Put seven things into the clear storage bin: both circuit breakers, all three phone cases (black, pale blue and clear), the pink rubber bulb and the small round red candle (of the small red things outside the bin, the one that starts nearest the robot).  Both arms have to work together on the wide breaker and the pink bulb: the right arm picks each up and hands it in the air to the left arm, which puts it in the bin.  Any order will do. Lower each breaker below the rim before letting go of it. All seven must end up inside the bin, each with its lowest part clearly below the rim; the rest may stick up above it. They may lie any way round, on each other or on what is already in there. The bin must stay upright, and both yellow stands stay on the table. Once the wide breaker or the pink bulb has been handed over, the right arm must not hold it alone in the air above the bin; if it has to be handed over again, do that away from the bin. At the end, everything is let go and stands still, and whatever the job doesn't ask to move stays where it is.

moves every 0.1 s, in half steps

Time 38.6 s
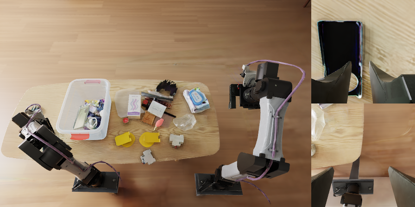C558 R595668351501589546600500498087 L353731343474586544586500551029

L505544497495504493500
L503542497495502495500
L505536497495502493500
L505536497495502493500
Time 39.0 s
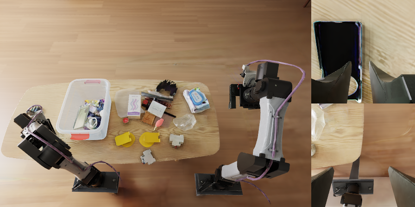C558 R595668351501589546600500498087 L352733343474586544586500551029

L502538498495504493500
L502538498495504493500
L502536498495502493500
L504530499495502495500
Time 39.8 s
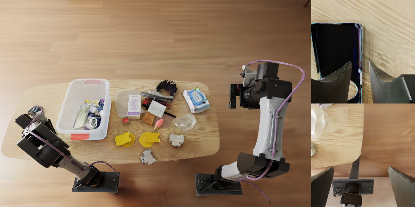C558 R595668351501589546600500498087 L352736343475587543586500551029

L505520497497502495500
L500512498
hold
hold
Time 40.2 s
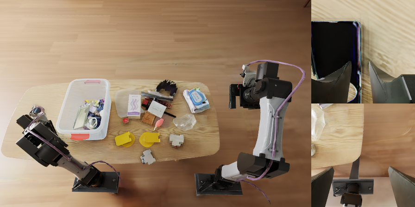C558 R595668351501589546600500498087 L353738343476588542587499550029

hold
hold
L500500500500500500472
L502500502500500500472
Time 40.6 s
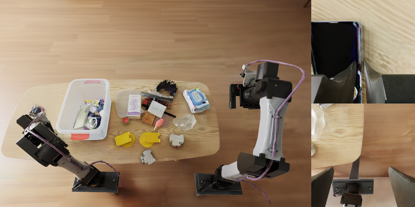C558 R595668351501589546600500498087 L353738343476588542587500550007

L502500500500500498488
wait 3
L502494502
L502486502
L500470502
L497450503
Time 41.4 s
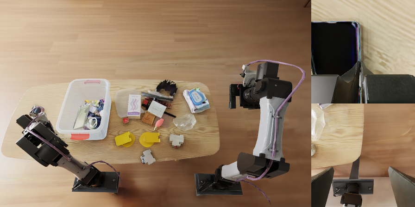C558 R595668351501589546600500498087 L354738342479589541587498550002

L492426507
L485404511507500508499
L478410516510500512499
L473424519513500517499
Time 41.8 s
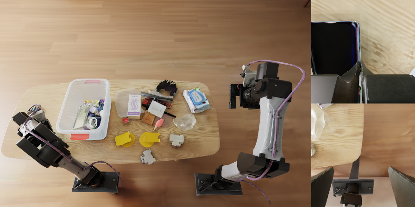C558 R595668351501589546600500498087 L355732342482590539587496549002

L479446514509500514499
L483456511508500512499
L483456511508500512499
L483458511508500512499
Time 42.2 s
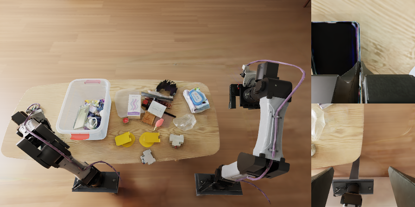C558 R595668351501589546600500498087 L354730342480589540587497549002

L486462509506500509499
L489472506505500507499
L495488503
hold
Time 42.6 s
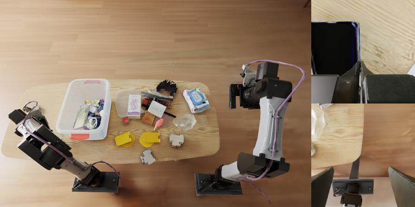C558 R595668351501589546600500498087 L353726343477587543587499549002

hold
hold
L502472500
L502444500
L505402507502506502499
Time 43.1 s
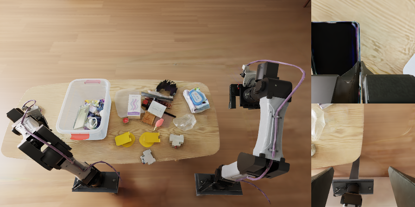C558 R595668351501589546600500498087 L354721342480589541587497549002

L507374514503510505499
L520366521503518505499
L533370527503526505499
L551382531502532502499
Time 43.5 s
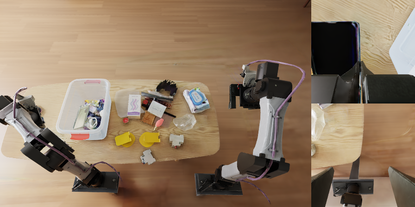C558 R595668351501589546600500498087 L359699344484590541591497541002

L562390536502534502499
L574402538501532506499
L584412538500528508499
L583436532500518508499
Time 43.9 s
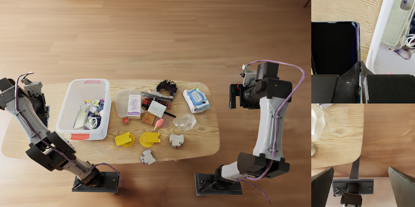C558 R595668351501589546600500498087 L373682350490589544597499523002

L574454526500508510499
L569468521498500508499
L545484512497494503499
L544494515498492502499
